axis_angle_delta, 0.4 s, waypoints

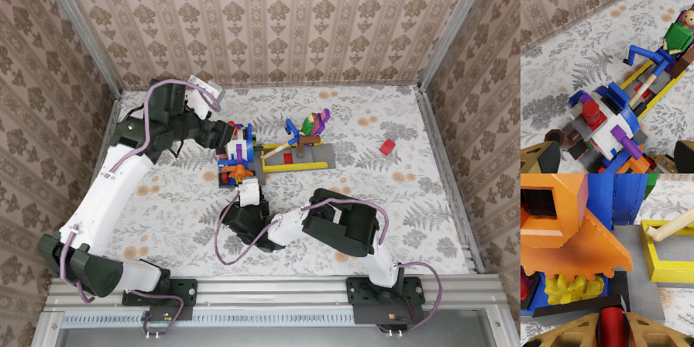R 292 57 56, 95 5 -31, 7 -100 4, 13. L 342 122 316, 59 -51 -62, -63 -77 3, 68. Camera -158 1 948, 49 3 -87, 0 -100 -3

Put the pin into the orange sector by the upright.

right position: -0.2 2.1 1.9; rotation: 0.96 -0.29 0.02 2.0; gripper: 1.2
left gripper: 6.8
